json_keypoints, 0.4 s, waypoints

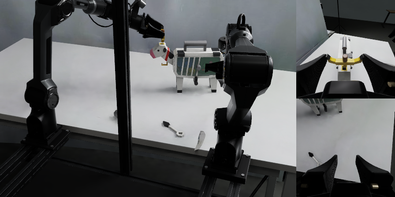R 187 -270 183, 47 6 -88, 13 -99 0, 44. L 412 17 255, 27 -90 -35, -96 -29 0, 85. Camera -943 -322 740, 84 24 -49, 27 -96 0
{"right": {"points": [131.2, -277.4, 289.3, 183.3, -238.6, 183.5, 191.4, -301.7, 183.5]}, "left": {"points": [379.5, 124.9, 297.4, 361.4, 2.3, 255.2, 461.7, 32.4, 254.7]}}

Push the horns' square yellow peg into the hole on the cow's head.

{"right": {"points": [131.4, -277.5, 289.4, 183.5, -238.7, 183.7, 191.6, -301.3, 183.6]}, "left": {"points": [380.4, 126.7, 292.2, 381.2, 9.7, 250.2, 443.3, 28.1, 249.9]}}
